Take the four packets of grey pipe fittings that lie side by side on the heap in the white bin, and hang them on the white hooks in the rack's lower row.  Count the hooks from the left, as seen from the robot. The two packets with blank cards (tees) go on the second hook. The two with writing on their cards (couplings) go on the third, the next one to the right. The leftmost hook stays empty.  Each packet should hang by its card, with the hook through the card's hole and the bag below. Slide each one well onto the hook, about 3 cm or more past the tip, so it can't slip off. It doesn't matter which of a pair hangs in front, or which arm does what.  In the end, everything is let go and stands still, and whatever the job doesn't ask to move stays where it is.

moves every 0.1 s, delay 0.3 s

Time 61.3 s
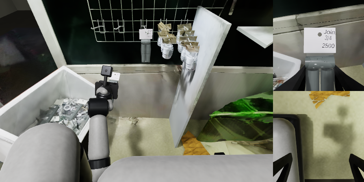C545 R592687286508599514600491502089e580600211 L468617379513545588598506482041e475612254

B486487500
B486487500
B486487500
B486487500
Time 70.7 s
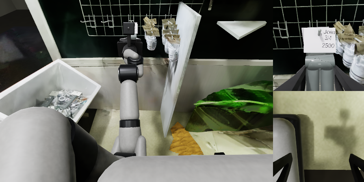C545 R592687286508599514600491502089e580600211 L493571407506499600600501494041e491602278

L500506508504500499490
L499506509505500499490
L500505510505500500490
L500505514509500500490
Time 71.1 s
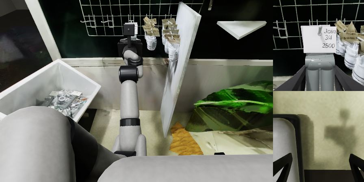C545 R592687286508599514600491502089e580600211 L493573409506497600600501494041e492601280

L500505517513500499490
L500505517514500499490
L500505516511500499490
L500505514508500499490
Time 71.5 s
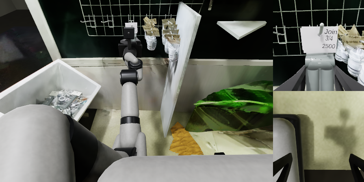C545 R592687286508599514600491502089e580600211 L493573414506483598600501494041e492600282

L499505508504499499490
L499504506503499499490
L500503506504500499490
L499505508504500500490
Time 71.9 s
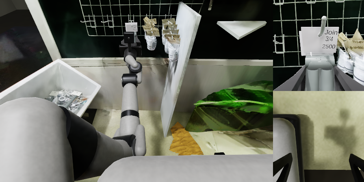C545 R592687286508599514600491502089e580600211 L493574420506468594600501494041e491596289

L499504508504500500490
L499505508504499500490
L500504507503499499490
L500503504
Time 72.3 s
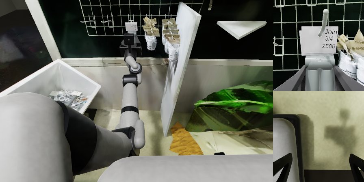C545 R592687286508599514600491502089e580600211 L493574423506461592600501494041e490592293

L500502501
L499503500
L499503500
L499503500
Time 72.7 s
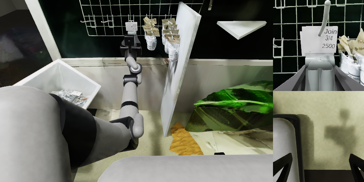C545 R592687286508599514600491502089e580600211 L493574425506457590600501494041e490588297

L500503500
L499502500
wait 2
L500501500500500501516
L500501500500500500516
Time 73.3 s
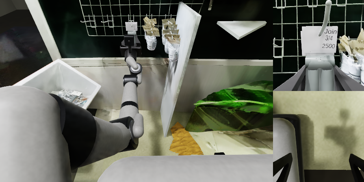C545 R592687286508599514600491502089e580600211 L493574425505457590600501495041e490588297

L500501500500500500514
hold
hold
hold
hold
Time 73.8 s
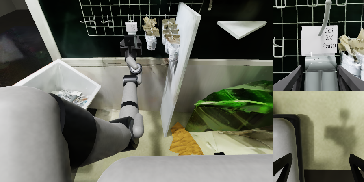C545 R592687286508599514600491502089e580600211 L493574425505457590600500495055e490588297

L498502485
L496505471498500500500
L497510466
L491523473492500502500
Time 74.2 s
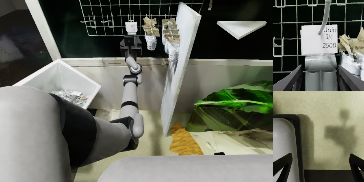C545 R592687286508599514600491502089e580600211 L493574424505457590600500495055e490589295

L488526477488501503500
L485525485485501505500
L484528492483501506500
L482530493482501506500
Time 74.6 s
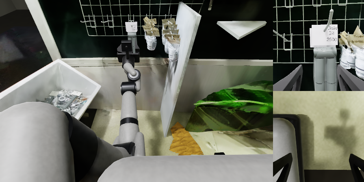C545 R592687286508599514600491502089e580600211 L489578413503464593600501497055e490600283

L480528490482501506500
L479528487482501505500
L478528485482500505500
L486519490489501504500
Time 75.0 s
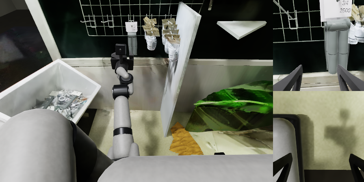C545 R592687286508599514600491502089e580600211 L482589409505488599600506496055e487605275

L486518489489501504500
L483522485486501505500
L484517487489500504500
L484518485489500504500
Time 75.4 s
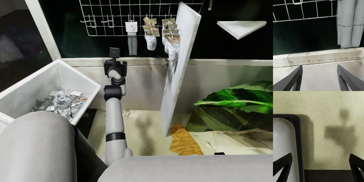C545 R592687286508599514600491502089e580600211 L474598405505510599599510494055e483607271

L483519480486501504500
L482516482488501504500
L482517481489501503500
L483519478487501503500
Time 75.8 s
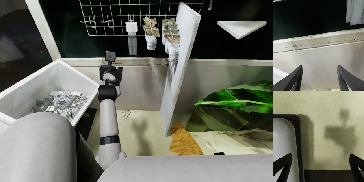C545 R592687286508599514600491502089e580600211 L468606399503528596599513493055e479608268

L481517479488500504500
L482515478488500504500
L481515475487501504500
L480514476488501504500
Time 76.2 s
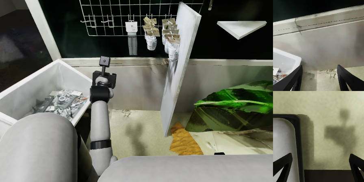C545 R592687286508599514600491502089e580600211 L460613391501545589598516491055e473609265

L480513474488501504500
L481512472487501503500
L480511474488500504500
L487507484493500503500
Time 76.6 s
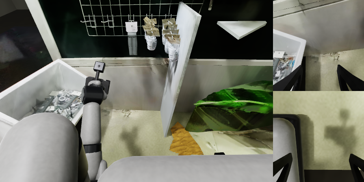C545 R592687286508599514600491502089e580600211 L453619381499560580597519488055e466608262

L492504487495501502500
L491505485494501501500
L490506485494500502500
L492505488495500501500
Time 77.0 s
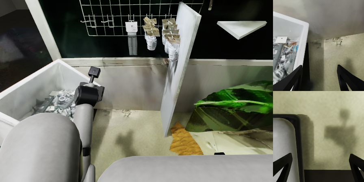C545 R592687286508599514600491502089e580600211 L446623373496570571597521486055e458607260

L496504491496501500500
L496503493497501501500
L497502493497501501500
L498503493497501500500
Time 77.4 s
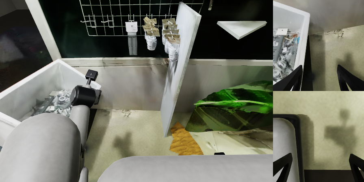C545 R592687286508599514600491502089e580600211 L443625368494575566596521485055e453606258

L497502493497501500500
L497502493497501500500
L499501496
L501501498
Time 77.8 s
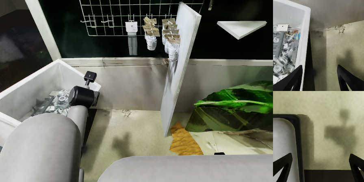C545 R592687286508599514600491502089e580600211 L441626366493577563596522484055e451605257

L502500499
L502500499
L502500499
L502500499
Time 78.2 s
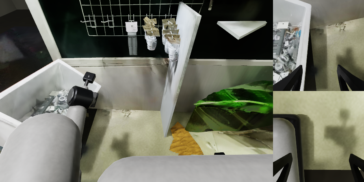C545 R592687286508599514600491502089e580600211 L440626364492578562596523483055e449605257

hold
hold
hold
hold
B504502500
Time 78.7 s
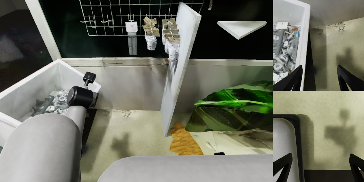C545 R592687286508599514600491502089e580600211 L440626364493579562596522482055e449604257

B508504500
B512507500
B515509500
B516509500
B517510500
B517510500
B516511500
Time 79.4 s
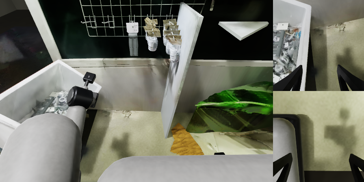C545 R592687286508599514600491502089e580600211 L440626364493579561596522482055e449605257

B516511500
B516511500
B516511500
B516511500
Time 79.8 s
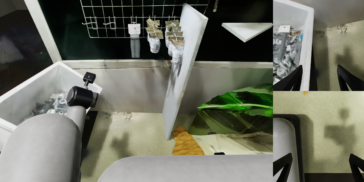C545 R592687286508599514600491502089e580600211 L440626364493579561596522482055e449605257

B516511500
B516511500
B516510500
B516510500
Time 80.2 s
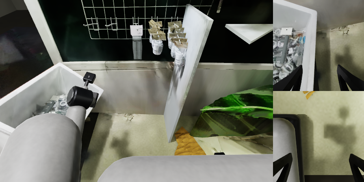C545 R592687286508599514600491502089e580600211 L440626364493579561596522482055e449605257

B516510500
B516511500
B516511500
B516511500
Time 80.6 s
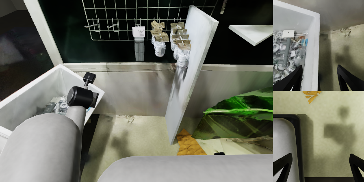C545 R592687286508599514600491502089e580600211 L440626364493579561596522482055e449605257

B516511500
B516511500
B516511500
B517511500
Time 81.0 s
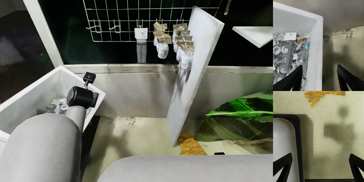C545 R592687286508599514600491502089e580600211 L440626364493579561596522482055e449605257

B517510500
B517510500
B516510500
B516511500
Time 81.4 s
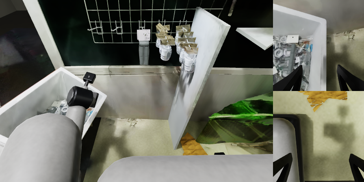C545 R592687286508599514600491502089e580600211 L440626364493579561596522482055e449605257

B516511500
B516511500
B516511500
B516511500
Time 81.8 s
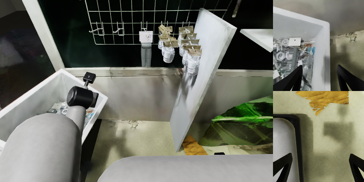C545 R592687286508599514600491502089e580600211 L440626364493579561596522482055e449605257

B516511500
B516511500
B516511500
B516510500
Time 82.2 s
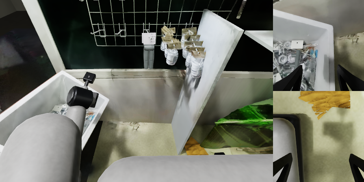C545 R592687286508599514600491502089e580600211 L440626364493579561596522482055e449605257

B516510500
B516510500
B516511500
B516511500
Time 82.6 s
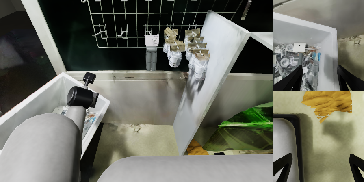C545 R592687286508599514600491502089e580600211 L440626364493579561596522482055e449605257

B516511500
B516511500
B516511500
B516511500
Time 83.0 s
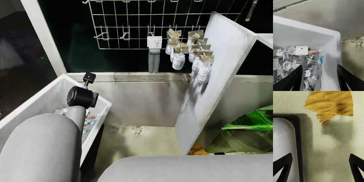C545 R592687286508599514600491502089e580600211 L440626364493579561596522482055e449605257

B516511500
B516511500
B516510500
B516510500
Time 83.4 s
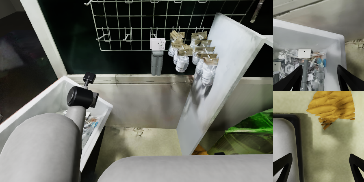C545 R592687286508599514600491502089e580600211 L440626364493579561596522482055e449605257

B516510500
B512508500
B508506500
B504504500
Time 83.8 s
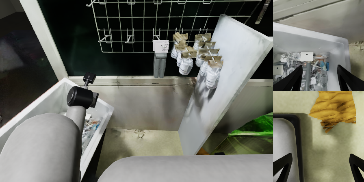C545 R592687286508599514600491502089e580600210 L440626364493579561596522482055e449605257

hold
hold
hold
hold
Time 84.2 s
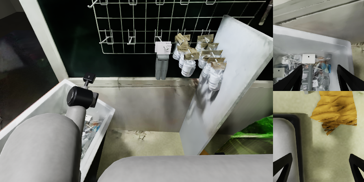C545 R592687286508599514600491502089e580600211 L440626364493579561596522482055e449604257

L491511495497499500500
L482522489494499499500
L477529485493498499500
L479530484493499500500
L481529485493499499500
L479527485493499499500
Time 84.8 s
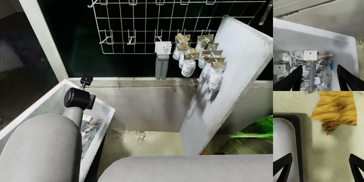C545 R592687286508599514600491502089e580600211 L435631362492581558596521483055e448604256

L479527486493499499500
L480529487493499499500
L481528487493499500500
L484530492494500500500
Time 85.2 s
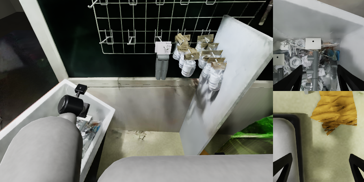C545 R592687286508599514600491502089e580600211 L427641356492586550597519483055e446604253

L486531498496500499500
L489528500497499499500
L495520506
L498516509
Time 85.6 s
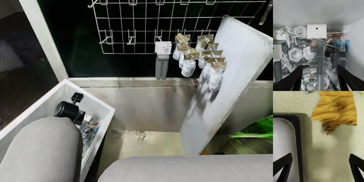C545 R592687286508599514600491502089e580600211 L419654351492591541597517482055e445603252

L500514508
L501512507
L502510506
L502507506
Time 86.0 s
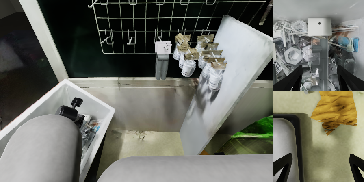C545 R592687286508599514600491502089e580600211 L416662352492592540597516482055e446603255

L502507505
L502507505
L502508505
L502506505
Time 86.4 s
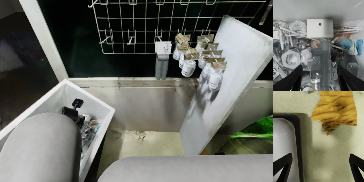C545 R592687286508599514600491502089e580600211 L415666354492592540597516482055e447604257

L503503504
L503501503
L503501502
L503501502
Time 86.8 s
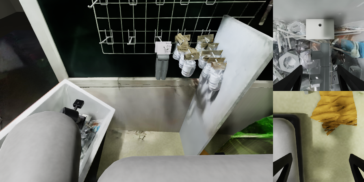C545 R592687286508599514600491502089e580600211 L415668355493592539597515483055e448604259

L502501501
hold
hold
hold
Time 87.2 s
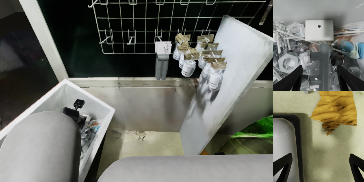C545 R592687286508599514600491502089e580600211 L416669355492591540597516482055e448604259

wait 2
L499509505
L499516508
L500517508
L500510507500500500500
L499507506
L499507506
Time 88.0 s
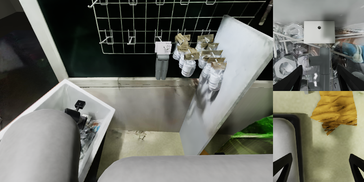C545 R592687286508599514600491502089e580600211 L415673357493591540597516482055e449603262

L499507504
L499506503
L499504503
L499504502
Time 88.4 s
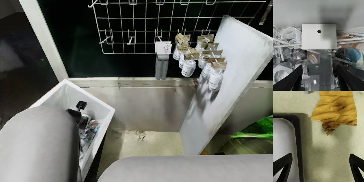C545 R592687286508599514600491502089e580600211 L415677359493591540597515483055e450603265

L499505503
L498505502
L499502501
hold
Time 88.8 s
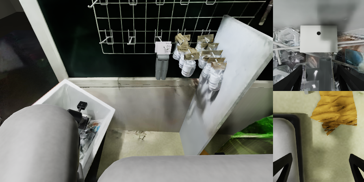C545 R592687286508599514600491502089e580600211 L415679360493591540597515483055e451602267

hold
L498499501
L498499500
L499500500500499501460
L499500499500499501460
L500501499500500500460
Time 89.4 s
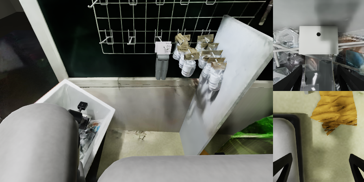C545 R592687286508599514600491502089e580600211 L415680361493591540597515482055e451602269

L500501499499500500462
L500500500499500500462
L500500500500500500462
L500499497
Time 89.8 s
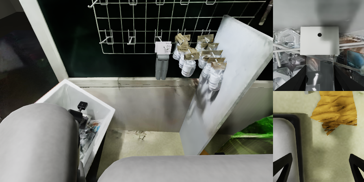C545 R592687286508599514600491502089e580600211 L415680361492591540597516483039e451602269

L499498493
L499491490
L499487487499500499490
L500474488
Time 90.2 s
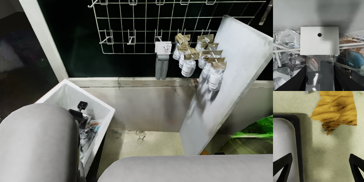C545 R592687286508599514600491502089e580600211 L415679361491591540597517483039e451602268

L501465488500500499490
L508459495504501498490
L515459499506501497490
L527465505509501496490
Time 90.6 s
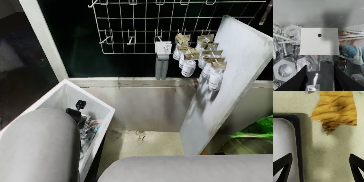C545 R592687286508599514600491502089e580600211 L416671357492591540597516483039e450604261

L534468511512502495490
L539470515513501494490
L539469516514501495490
L541468518515501495490
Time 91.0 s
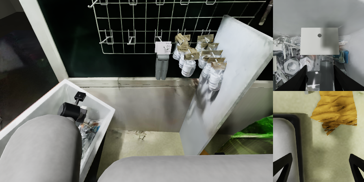C545 R592687286508599514600491502089e580600211 L424654359496586550597515482039e450605255

L543469518515502494490
L542469518514501493490
L540468518514501494490
L541467518515502494490
